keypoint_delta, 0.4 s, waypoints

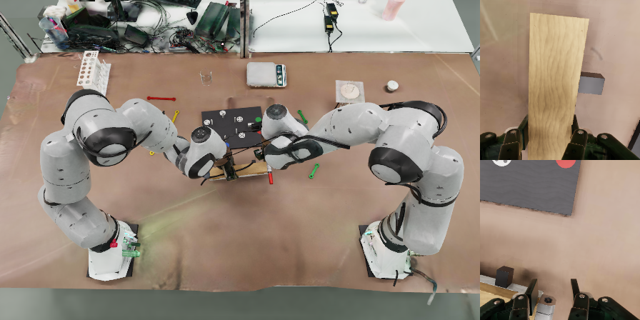R 121 1229 632, 0 100 3, 95 -1 30, 42. L -27 1254 583, 30 95 8, -18 -2 98, 46. Camera 1286, 0 89 45, 100 0 0

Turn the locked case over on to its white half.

R500500500505500502496500499 L500500500507501460492499541
